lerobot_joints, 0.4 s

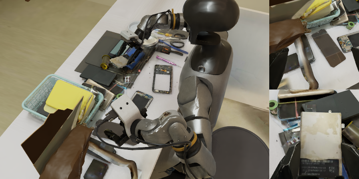R joints -40 -56 31 0 35 32 48, 330 -105 78, 33 66 -68, 91 -42 3, 55. L joints 39 67 99 -35 -62 86 -60, 164 274 223, 73 -32 -61, -37 -93 4, 82. Camera -61 671 892, 26 -60 -76, -92 -40 0
{"right_j1.pos": -39.9, "right_j2.pos": -56.0, "right_j3.pos": 30.6, "right_j4.pos": 0.4, "right_j5.pos": 35.1, "right_j6.pos": 31.5, "right_j7.pos": 48.2, "right_grip.pos": 68, "left_j1.pos": 39.4, "left_j2.pos": 67.2, "left_j3.pos": 99.0, "left_j4.pos": -35.3, "left_j5.pos": -61.7, "left_j6.pos": 85.8, "left_j7.pos": -59.7, "left_grip.pos": 100}

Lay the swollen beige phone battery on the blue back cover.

{"right_j1.pos": -32.6, "right_j2.pos": -64.5, "right_j3.pos": 26.4, "right_j4.pos": 13.5, "right_j5.pos": 25.1, "right_j6.pos": 10.9, "right_j7.pos": 60.6, "right_grip.pos": 18, "left_j1.pos": 39.4, "left_j2.pos": 67.2, "left_j3.pos": 99.0, "left_j4.pos": -35.3, "left_j5.pos": -61.7, "left_j6.pos": 85.8, "left_j7.pos": -59.7, "left_grip.pos": 100}
